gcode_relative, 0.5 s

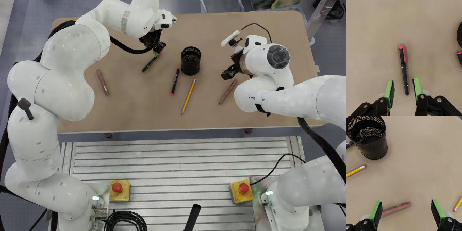R 472 -217 119, 48 19 -86, 60 -78 16, 81. L 594 106 69, 0 0 -100, -63 -78 0, 32. Camera -178 18 1119, 41 0 -91, -3 -100 -2

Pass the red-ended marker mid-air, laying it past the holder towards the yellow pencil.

T1 G91 G1 X-45.5 Y41.6 Z4.3 A10.6 B9.1 C-13.5 S64.1
T2 G91 G1 X0.9 Y-1.3 Z-44.2 A0.0 B0.0 C0.0 S32.1
